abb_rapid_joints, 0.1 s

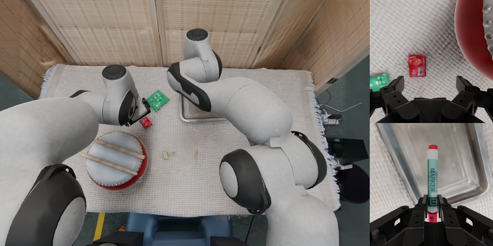R joints 6 53 15 -72 -14 123 83, 722 -33 90, 0 0 -100, -97 25 0, 15. L joints -10 23 5 -123 -2 145 91, 561 205 82, -2 1 -100, -66 75 2, 85. Camera 219 -14 889, 38 1 -92, 5 -100 2
T_ROB_R: MoveAbsJ [6.0,52.5,15.1,-71.6,-13.9,122.5,82.9], vmax, fine, tool0;
T_ROB_R: g_MoveTo 15.4;
T_ROB_L: MoveAbsJ [-9.6,22.8,4.6,-123.3,-2.5,145.0,90.6], vmax, fine, tool0;
T_ROB_L: g_MoveTo 84.7;

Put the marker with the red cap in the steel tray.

T_ROB_R: MoveAbsJ [2.7,52.1,15.8,-73.4,-15.2,123.5,72.5], vmax, fine, tool0;
T_ROB_R: g_MoveTo 0.1;
T_ROB_L: MoveAbsJ [-10.1,27.2,3.5,-121.1,-3.0,148.4,89.5], vmax, fine, tool0;
